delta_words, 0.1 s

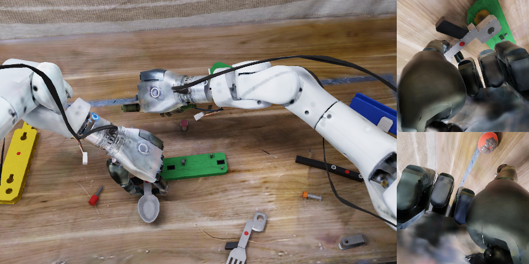R -114 783 617, -27 83 49, 95 32 -2, 63, tips -17 -124 248, -16 -198 249, 5 -144 145, 30 -140 147, 46 -147 132. L -107 836 428, 1 100 0, 99 -1 11, 14, tips -43 152 230, -42 177 229, -22 150 141, 1 149 140, 15 160 128. Camera 881, 0 82 57, 100 0 0

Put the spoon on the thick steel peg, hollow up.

R left 14 down 3 away 1 tipaway 1 ccw 2 open 2t500500500i500501500l500500500 L left 1 away 1 tipaway 0 close 14
